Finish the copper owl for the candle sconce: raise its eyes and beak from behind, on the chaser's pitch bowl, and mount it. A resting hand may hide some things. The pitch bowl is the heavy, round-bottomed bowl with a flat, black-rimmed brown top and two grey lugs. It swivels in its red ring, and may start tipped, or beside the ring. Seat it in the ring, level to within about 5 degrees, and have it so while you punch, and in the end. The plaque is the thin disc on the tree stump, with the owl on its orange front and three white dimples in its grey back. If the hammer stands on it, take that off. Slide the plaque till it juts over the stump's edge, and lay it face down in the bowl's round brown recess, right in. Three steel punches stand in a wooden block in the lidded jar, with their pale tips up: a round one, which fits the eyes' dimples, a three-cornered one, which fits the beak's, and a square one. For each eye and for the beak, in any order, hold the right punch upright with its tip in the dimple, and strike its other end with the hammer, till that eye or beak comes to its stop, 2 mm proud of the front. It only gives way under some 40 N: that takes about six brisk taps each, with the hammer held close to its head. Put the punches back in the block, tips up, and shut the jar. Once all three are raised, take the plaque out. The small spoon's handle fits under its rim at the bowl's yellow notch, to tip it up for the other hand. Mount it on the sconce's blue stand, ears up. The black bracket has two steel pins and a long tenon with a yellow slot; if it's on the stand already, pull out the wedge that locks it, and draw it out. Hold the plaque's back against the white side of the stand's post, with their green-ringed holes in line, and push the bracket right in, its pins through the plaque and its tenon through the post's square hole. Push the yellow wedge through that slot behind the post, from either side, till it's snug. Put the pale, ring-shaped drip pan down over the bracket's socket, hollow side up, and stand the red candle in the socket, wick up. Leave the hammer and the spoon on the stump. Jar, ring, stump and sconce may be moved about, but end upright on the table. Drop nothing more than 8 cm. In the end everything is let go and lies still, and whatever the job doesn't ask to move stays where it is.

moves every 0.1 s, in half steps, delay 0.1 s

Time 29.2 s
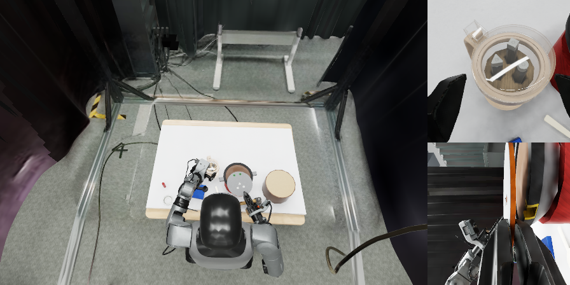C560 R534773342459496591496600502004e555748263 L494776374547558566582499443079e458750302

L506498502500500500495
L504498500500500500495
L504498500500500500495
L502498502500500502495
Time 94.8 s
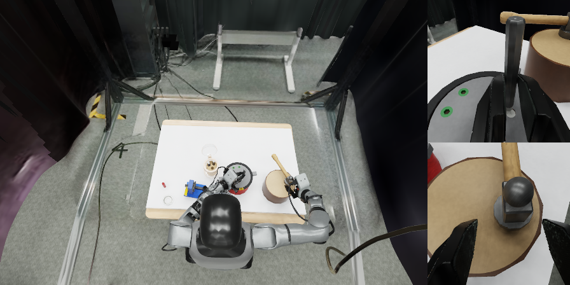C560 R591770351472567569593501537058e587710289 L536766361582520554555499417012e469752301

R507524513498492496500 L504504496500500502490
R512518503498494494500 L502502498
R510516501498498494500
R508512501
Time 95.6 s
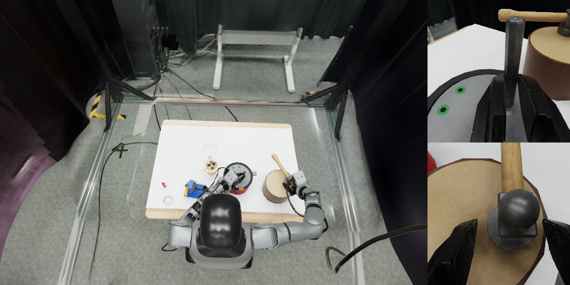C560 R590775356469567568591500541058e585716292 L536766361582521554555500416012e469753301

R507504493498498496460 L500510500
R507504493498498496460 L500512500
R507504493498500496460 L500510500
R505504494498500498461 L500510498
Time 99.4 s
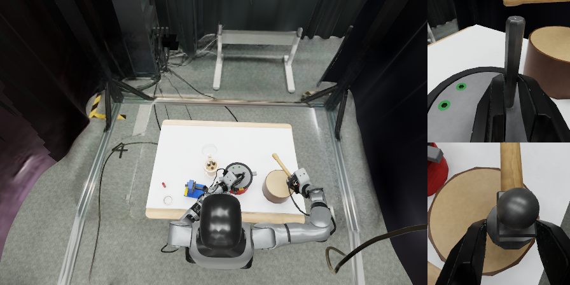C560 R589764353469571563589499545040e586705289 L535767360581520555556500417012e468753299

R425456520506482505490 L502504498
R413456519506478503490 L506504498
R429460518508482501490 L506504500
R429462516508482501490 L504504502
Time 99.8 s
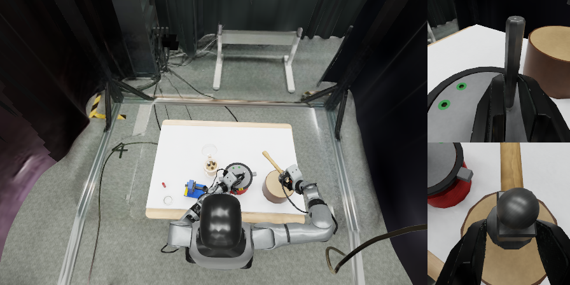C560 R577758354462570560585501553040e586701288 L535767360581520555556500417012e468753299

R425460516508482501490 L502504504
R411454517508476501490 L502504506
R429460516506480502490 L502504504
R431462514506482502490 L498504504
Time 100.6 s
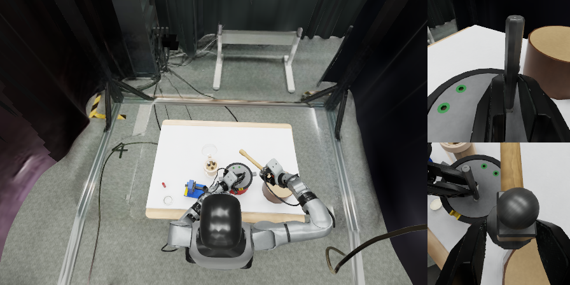C560 R554750356450570551573501569040e586701292 L536767360582520554555501416012e469753300

R421460513506478503490 L488504501
R429460512506480502490 L490504501
R447468508506486502490 L492502501
R452470508506488502490 L492504501
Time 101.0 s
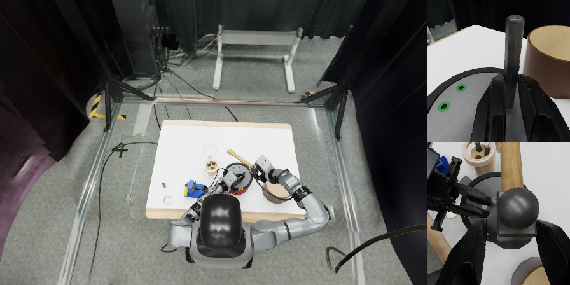C560 R542746357445570545564502577040e585703297 L536767360582520554555501416012e468753300

R458472507506490502490 L494504498
R454470508508488503490 L494504497
R462472507508490505490 L494504497
R470480506508492505490 L498504496
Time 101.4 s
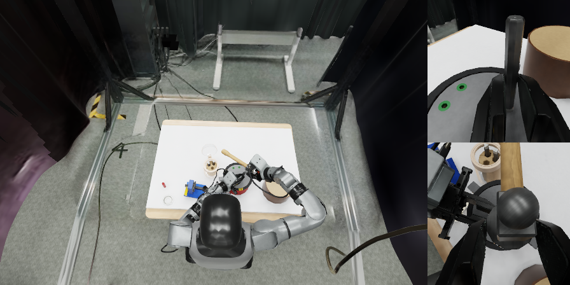C560 R537746358444571543561501579040e584705301 L535767360582520554555500417012e468753299

R475486508508492505490 L504502498
R479486508508494503490 L502504498
R483484507508494503490 L502504502
R487482507508496503490 L502504504
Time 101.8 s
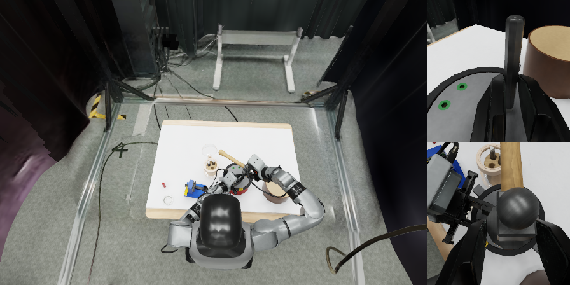C560 R535746357442570542560502580040e583706302 L535767360582520554555500417012e468753299

R487480507508496503490 L500504506
R485480507508496503490 L496504504
R485480507508496503490 L494504502
R485480507506496503490 L492504503
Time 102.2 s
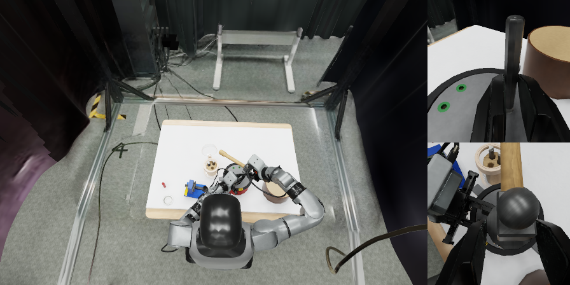C560 R536746358443571542560502580040e583706302 L536767360582520554555501416012e469753300

R484480505506496503490 L494504502
R486480505508496503490 L496504500
R487480507508496503490 L494504500
R487478507508496505490 L494504500
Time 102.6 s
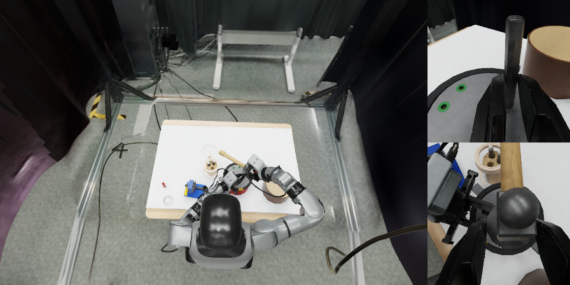C560 R536747358443571542561501580040e583706302 L536767360582520554555501416012e469753300

R485478507508494505490 L496504500
R485478507508496505490 L496504500
R487478509510496503490 L496504500
R487476509508496505490 L496504500
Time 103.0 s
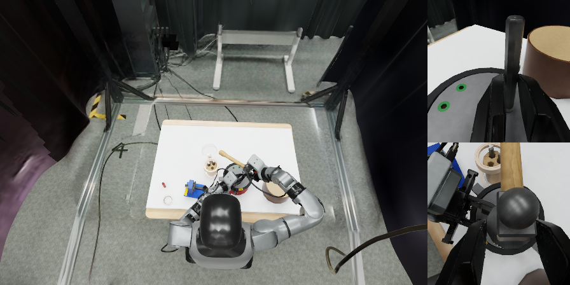C560 R536747357443571542560502580040e583706302 L536767360582520554555500416012e468753299

R487478509508496505490 L496504500
R487478509508496505490 L496504500
R487476509508496503490 L496504500
R485476509508496505490 L496504500
R487476507508496505490 L496504500
R487478507508496505490 L496504500
R487476509510496503490 L496504500
R485476509510496503490 L496504500
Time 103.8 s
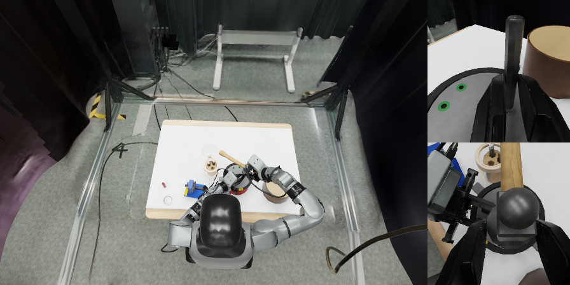C560 R536747357443571541561502580040e583706302 L536767360582520554555500416012e468753299

R485476509510496505490 L498504500
R485476509508496505490
R485476507508494505490 L498504500
R485476509508496505490 L498504500
R487476509510496503490 L496504500
R487476509510496503490
R487476509510496503490
R487476509510496503490
R487476509508496505490
R487476509508496505490
R487476509508496503490
R485482511508496503490
R485488511508496503490
R485490513508498503490
R487494513506498503490
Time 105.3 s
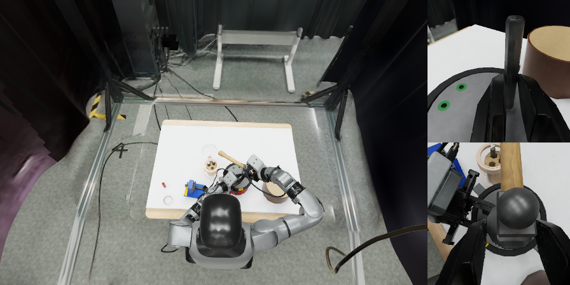C560 R535747357443571541560503580040e583707302 L535767360582520554555500416012e468753299

R485496511506498503490
R487496511506498502490
R485494511506496502490
R485494513506496502490
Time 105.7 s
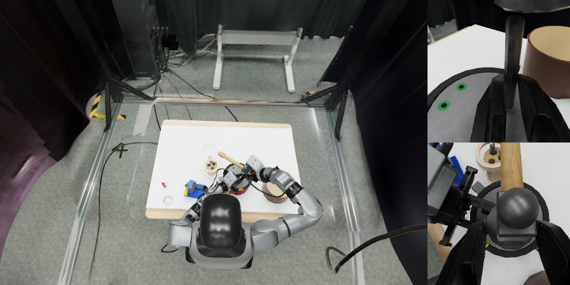C560 R534750358443572540560503580040e582708303 L535767360582520554555500416012e468753299

R487492511506496503490
R489492511506498503490
R487494511508498503490
R487498509508496503490
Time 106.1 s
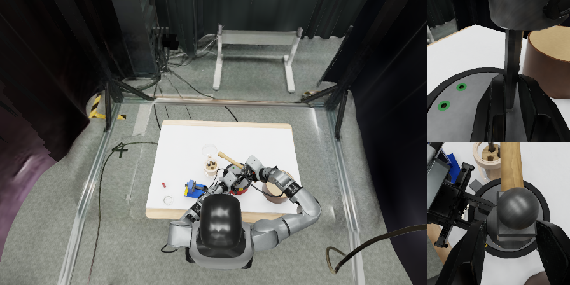C560 R534752359443572540561503579040e582709304 L535767360582520554555500416012e468753299

R488502505506496503490
R490506503
R492512501
R500500500500500500490
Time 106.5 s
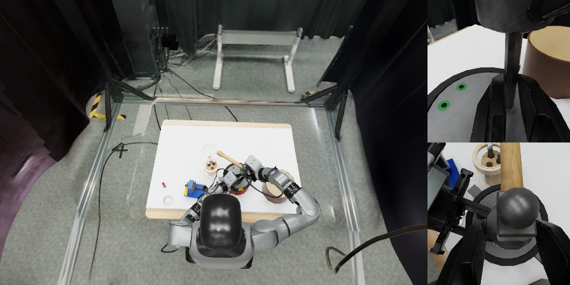C560 R533752360442569542560501580040e582710304 L535767360582520554555500416012e468753299

R500500500500500500490
hold
hold
hold
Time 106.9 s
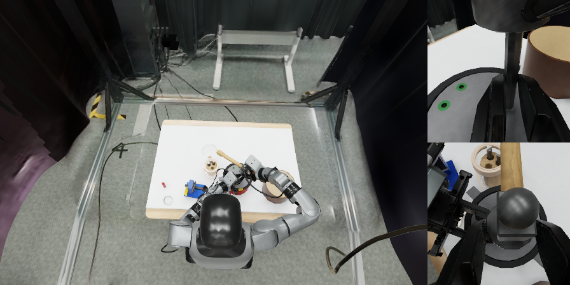C560 R533752360441569543560501580040e582710304 L535767360582520554555500416012e468753299

R502484494
R505468488
R503468490
R490472497504496504490
R481518508509496507490
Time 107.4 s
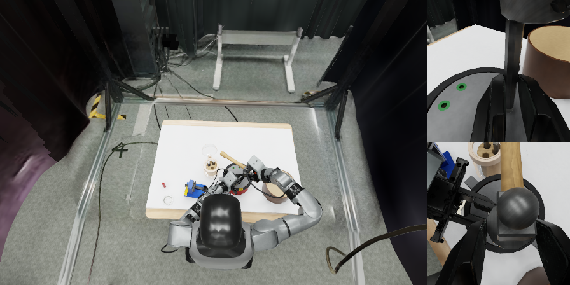C560 R537752358445573542562502578040e583709302 L535767360582520554555500416012e468753299

R485566509508496505490 L502500500
R489514507506496503490
R505458494496500494490
R512462481489502491490
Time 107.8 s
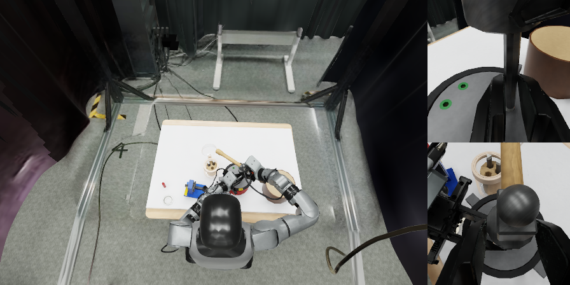C560 R533752361440566545560500580040e582713303 L535767360582520554555500417012e468753299

R497468492
R482516505507494507490 L500502500
R485566509508496505490
R491512509508496503490
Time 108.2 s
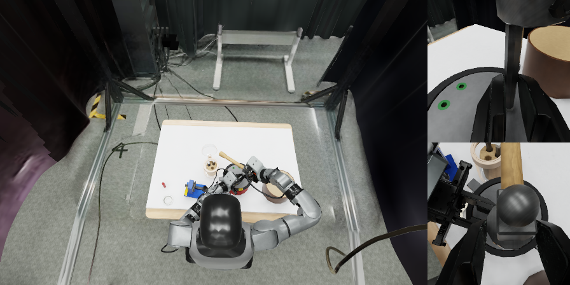C560 R534752359442569544561502579040e583710302 L535767360582520554555500417012e468753299

R503454494
R512460481487500493490
R495468490
R480516506509496507490 L500502500
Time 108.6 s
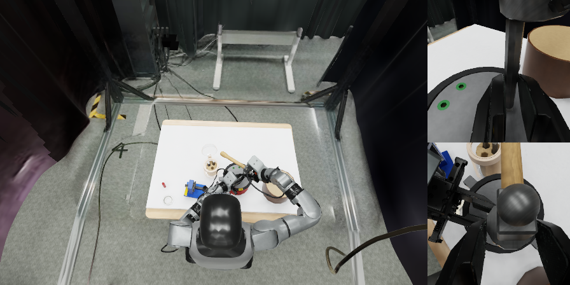C560 R537752358445572542562502578040e582711302 L535767360582520554555500416012e468753299

R485566509508496505490
R487512507508496503490
R503456494498498494490
R510460481487500491490
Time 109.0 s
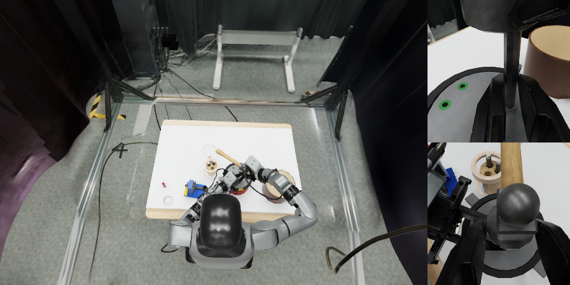C560 R533752361440566545560500580040e582714303 L535767360582520554555500416012e468753299

R495466492
R482516505507496507490
R485566507508496505490
R489510509510496503490
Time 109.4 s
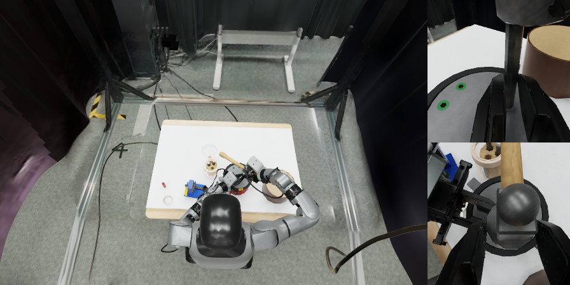C560 R534752359442569543561502579040e582712302 L535767360582520554555500416012e468753299

R504454496
R508458481489500493490
R496464494
R482516505509496507490
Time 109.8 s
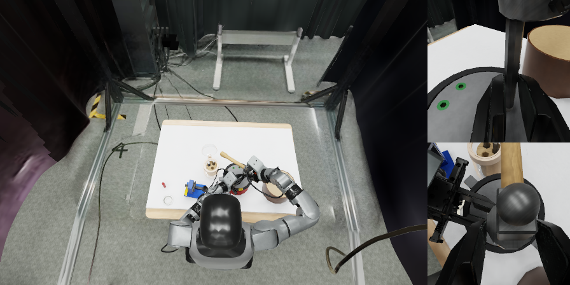C560 R536752358445572542562502578040e582713302 L535767360582520554555500416012e468753299

R485566509508496505490 L500502500
R487510511508496503490
R504454496
R510458481489500493490
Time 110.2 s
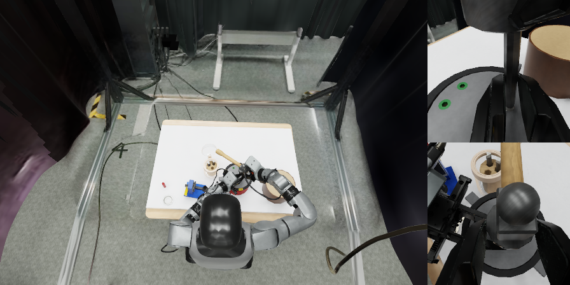C560 R535753360443570543561500580040e582716302 L535767360582520554555500416012e468753299

R495464492
R480514506509494507490
R485566509508496505490
R489510511510496503490
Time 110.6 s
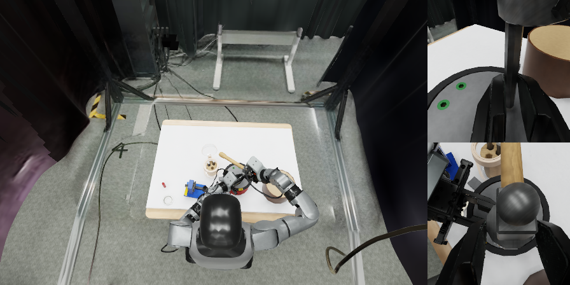C560 R534753359442569543561502579040e582714302 L535767360582520554555500416012e468753299

R504452496
R511456483489500493490
R493462493
R480514506509496507490
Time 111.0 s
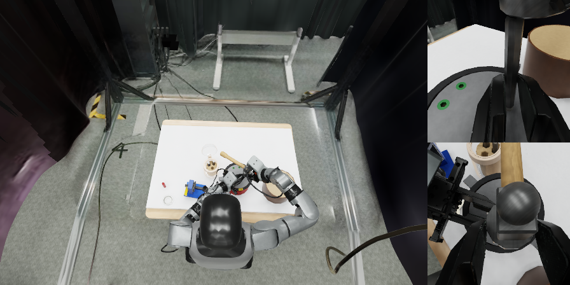C560 R537752358445573542562502578040e582715302 L535767360582520554555500416012e468753299

R485566507508496505490
R487508511510496505490
R502452496
R507456483489500493490
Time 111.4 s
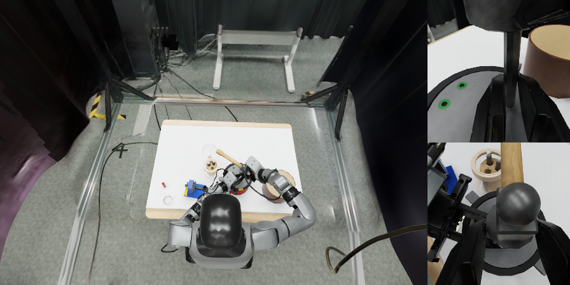C560 R534753360441567545560500580040e581718302 L535767360582520554555500417012e468753299

R494462495
R481514508509494507490
R485566507508494505490
R487508511510496503490
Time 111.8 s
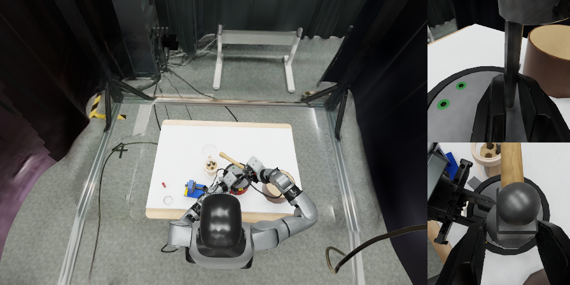C560 R533753360440567544560501580040e582715302 L535768360582520554555500417012e468753299

R504452496
R509456483491500493490
R494462495e504474502
R481466508511494507490e502486502
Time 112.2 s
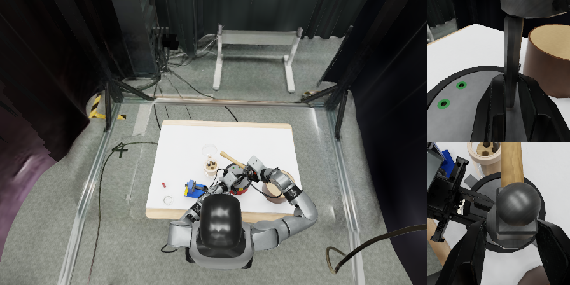C560 R537752358446573542562502578040e582715303 L535768360582520554555500417012e468753299

R485474507509496507490
R484480505506496505490
R487478507508496505490
R487478509508496505490
